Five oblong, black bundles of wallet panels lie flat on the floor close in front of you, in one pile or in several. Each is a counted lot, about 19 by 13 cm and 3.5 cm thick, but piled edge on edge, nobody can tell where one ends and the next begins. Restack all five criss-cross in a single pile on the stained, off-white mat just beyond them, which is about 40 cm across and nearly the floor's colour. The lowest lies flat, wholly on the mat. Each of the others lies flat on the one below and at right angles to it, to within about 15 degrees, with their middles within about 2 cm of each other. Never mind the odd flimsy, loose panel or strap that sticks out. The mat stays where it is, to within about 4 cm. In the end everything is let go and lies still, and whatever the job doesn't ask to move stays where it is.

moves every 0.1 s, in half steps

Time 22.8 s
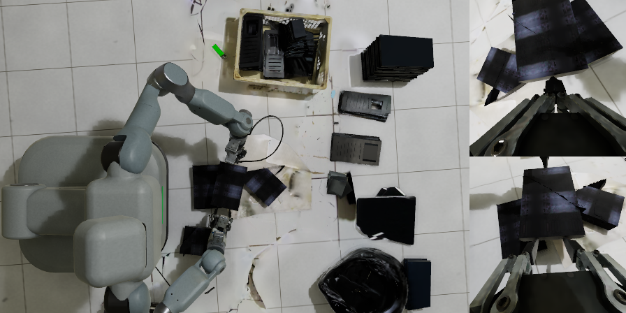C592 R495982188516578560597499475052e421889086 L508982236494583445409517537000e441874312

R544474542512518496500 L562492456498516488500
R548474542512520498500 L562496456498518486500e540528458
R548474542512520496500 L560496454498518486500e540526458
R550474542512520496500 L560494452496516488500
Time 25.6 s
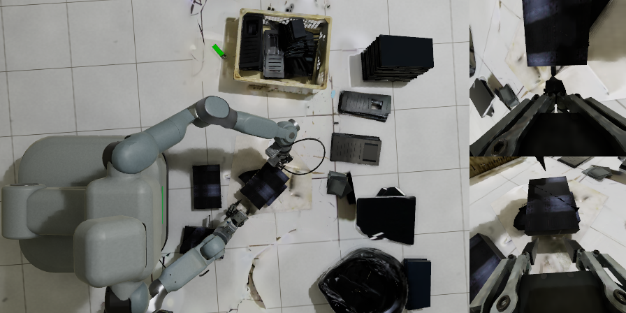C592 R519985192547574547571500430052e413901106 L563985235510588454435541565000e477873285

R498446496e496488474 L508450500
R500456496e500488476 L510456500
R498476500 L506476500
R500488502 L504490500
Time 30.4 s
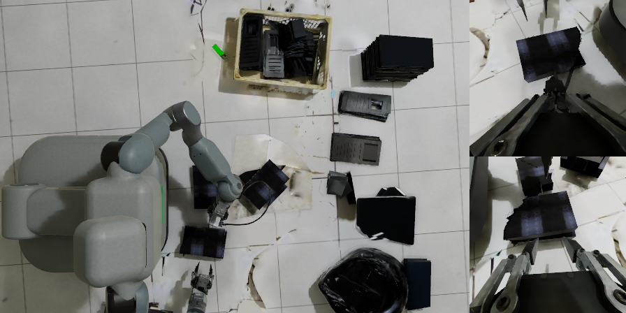C592 R473980125512580558598499480052e409852060 L481981167474574437408501539000e451894283

R492502490e494502502 L490500486498498502500
R492504488 L488500486
R496502492498498500500 L490500488
R498502496 L494500492
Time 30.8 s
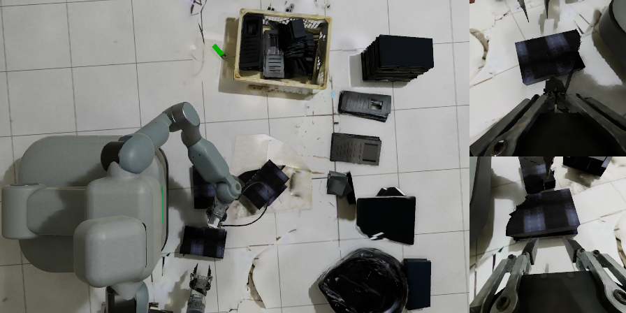C592 R471980123511581558598500482052e408851060 L480981165474573437408501538000e450894282

L496500494
L498500496
L498500496
L498500496
L498500496
hold
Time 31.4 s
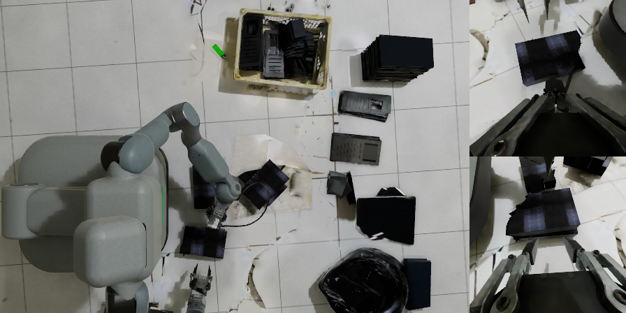C592 R471980123511581558598500482052e408852060 L480981165474573437407501538000e450894282

hold
hold
R500506506500498500500 L492508504498496502500
R498514510500494500500 L486514508498494502500
R496526516500492500500 L480526514500492502500
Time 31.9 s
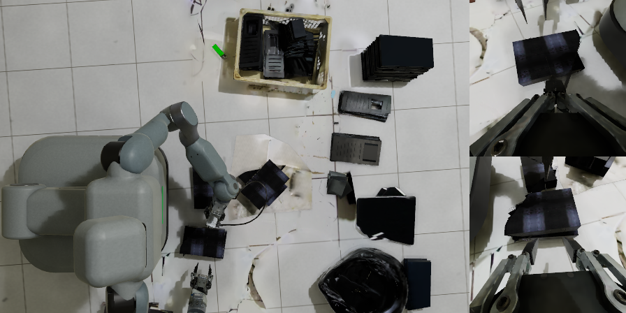C592 R472982124509581558599499486052e409854061 L478983165476572435406500535000e448895283

R492534518502492502500 L482532512500490500500
R494538518 L484536506500494500500
R498540512500498500500 L490540504
R498534518 L498534488
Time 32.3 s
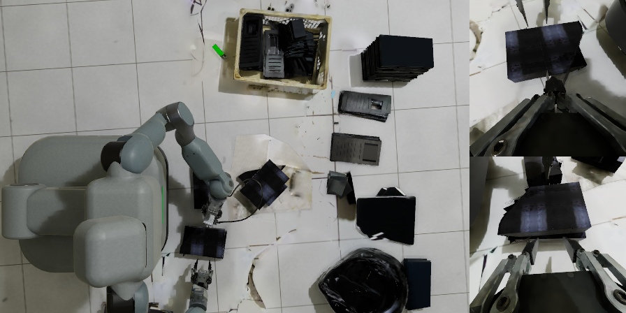C592 R471989127507581559599499489052e409862065 L476990165478572434405501532000e444896282

R498526526 L496526476
R500508534504500500500 L492506470498500500500
R500494540506498500500 L492490470494500500500
R500482538508498500500 L492476472494500500500
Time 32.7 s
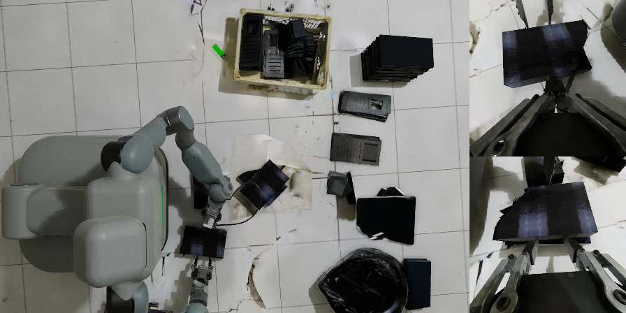C592 R471991131507581559599500489052e409864066 L475992162479572434405501532000e445898279

R502470544510498498500 L490462466492502502500
R500452542510500498500 L490444468492502502500
R504438542510500498500 L494432470490502500500
R506436542510498496500 L496428470490502500500
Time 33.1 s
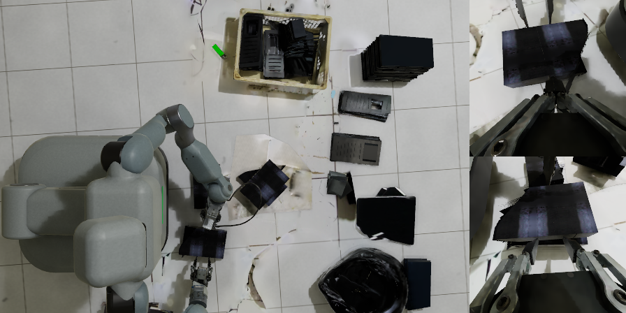C592 R471985131506581558599500489052e409860064 L475986162478572434405500532000e444897281

R504440542510498496500 L494432472492502500500
R502458542510500498500 L494448470492502500500
R502474540510500498500 L494464470490502500500
R502480540512500498500 L492472470490502500500
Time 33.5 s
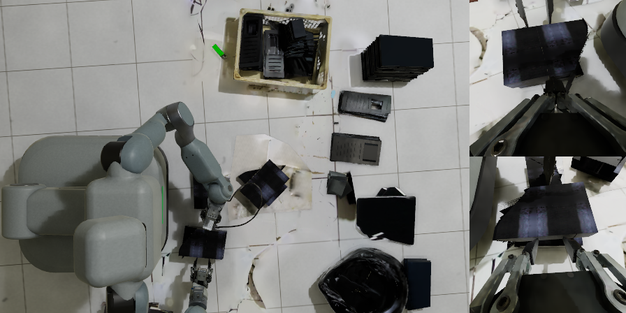C592 R471981131506581558599500489052e409856062 L475982162478573435405500532000e445896283

R502480540512498498500 L492472470490502500500
R502482540510498498500 L492474470490502500500
R502482540510500498500 L492474470492502500500
R502482540510500498500 L492474470492502500500
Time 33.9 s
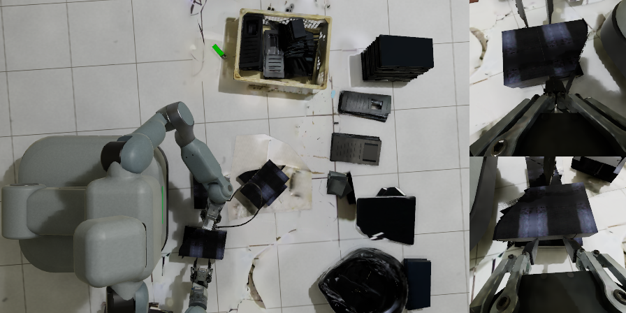C592 R471981131506581559599500489052e409856062 L475982162478572435405500532000e444896283

R502482540510498498500 L492474470492502500500
R502482540510498498500 L492474470490502500500
R502482540510500496500 L492474470490502500500
R502482540510500496500 L492474470490502500500
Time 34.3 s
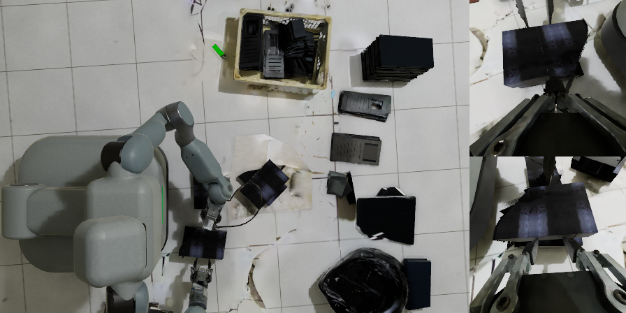C592 R471981131507581559599500489052e409856062 L475982162479572434405501532000e444896283

R502482540510498498500 L492474470492502502500
R502480540510498498500 L492474472492502502500
R504482540510498498500 L492474470492502500500
R504482540510498498500 L492474470492502500500
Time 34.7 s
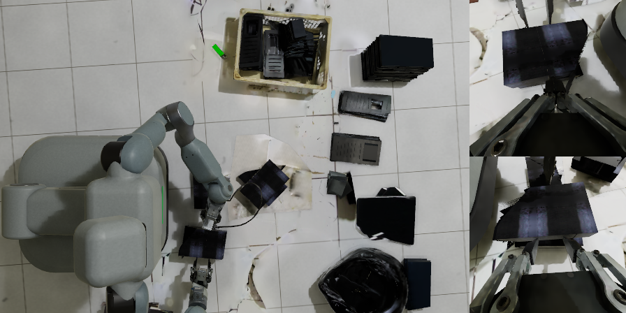C592 R471981131506581559599500489052e409856062 L475982162478572435405500532000e445896283

R510480548510500496500 L500474478492502500500
R516480554512504496500 L508472484494504498500
R526476568514506496500 L522470496496508496500
R534474574514508498500 L532470502498510494500
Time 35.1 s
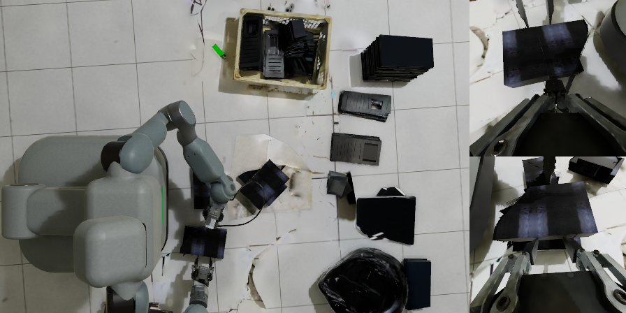C592 R473981134508580559599500486052e409858063 L478981165478574436406501534000e447895284

R546470584514512496500 L544470512498510492500
R551466592516514496500 L548472520500512492500
R538468580514508496500 L530476508498508496500
R542466578514508494500 L532476506498508494500
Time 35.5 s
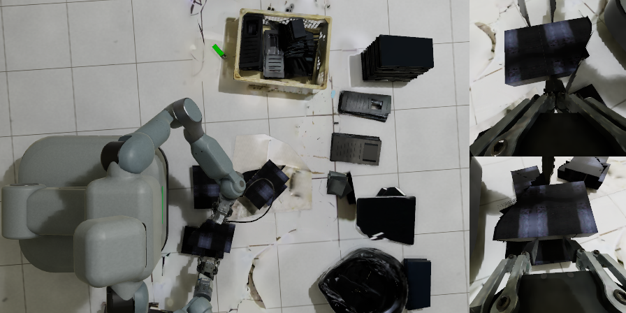C592 R480980141513579560598500478052e409863065 L488979172478577441408504539000e453891286

R546464586516510494500 L536476514500512494500
R551462592516512494500 L544476518500512494500
R553460590516512494500 L544478518500512492500
R555460594516512494500 L544478520500512492500
